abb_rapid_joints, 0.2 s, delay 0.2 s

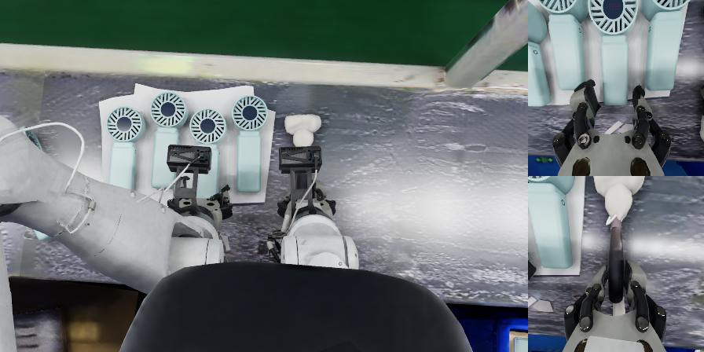R joints -92 -80 52 -111 -95 34 67, 331 -62 18, 53 5 -84, 9 -100 0, 28. L joints -1 -73 50 -114 -88 42 58, 323 116 27, 55 2 -83, 2 -100 -1, 61. Camera 185 2 1029, 17 1 -99, 5 -100 0
T_ROB_R: MoveAbsJ [-92.0,-80.0,52.0,-110.6,-94.8,34.2,66.7], vmax, fine, tool0;
T_ROB_R: g_MoveTo 28.3;
T_ROB_L: MoveAbsJ [-0.8,-72.9,49.8,-113.9,-88.2,41.8,57.9], vmax, fine, tool0;
T_ROB_L: g_MoveTo 61.2;

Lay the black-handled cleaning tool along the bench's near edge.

T_ROB_R: MoveAbsJ [-89.2,-80.4,51.4,-116.8,-99.2,34.1,76.3], vmax, fine, tool0;
T_ROB_R: g_MoveTo 0.0;
T_ROB_L: MoveAbsJ [-9.0,-70.1,47.6,-125.5,-96.8,44.3,63.0], vmax, fine, tool0;
T_ROB_L: g_MoveTo 70.2;
